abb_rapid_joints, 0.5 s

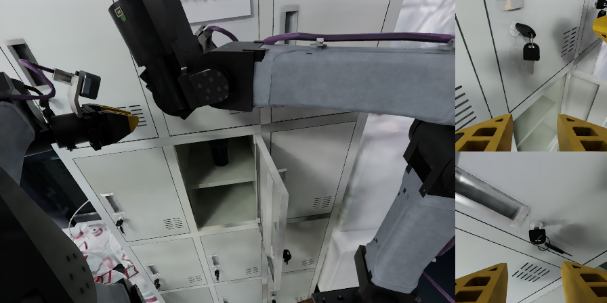R joints 67 89 94 -20 55 68, 286 105 627, 97 20 -15, -1 -58 -81, 36. L joints 31 66 70 -50 77 46, 283 214 566, 64 -75 -16, -76 -65 -1, 29. Camera -140 22 727, 83 -2 -56, -9 -99 -10
T_ROB_R: MoveAbsJ [67.2,89.4,93.6,-19.5,54.8,67.9], vmax, fine, tool0;
T_ROB_R: g_MoveTo 35.9;
T_ROB_L: MoveAbsJ [31.3,66.5,70.1,-49.5,77.1,46.2], vmax, fine, tool0;
T_ROB_L: g_MoveTo 29.1;

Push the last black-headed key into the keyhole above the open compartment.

T_ROB_R: MoveAbsJ [67.1,89.8,93.8,-19.6,54.5,67.8], vmax, fine, tool0;
T_ROB_R: g_MoveTo 36.0;
T_ROB_L: g_MoveTo 29.9;
